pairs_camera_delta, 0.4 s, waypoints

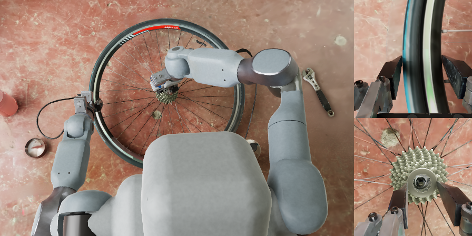R -43 -121 1371, -17 21 96, -47 -88 11, 37. L -365 -81 1446, -6 -39 92, 100 -7 3, 48. Camera 1432, 0 -29 -96

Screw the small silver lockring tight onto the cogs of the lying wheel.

R: position x=+2 y=+1 z=+3 rotation rx=+0.0 ry=+0.2 rz=+0.0 grip=-12 | L: grip=-17
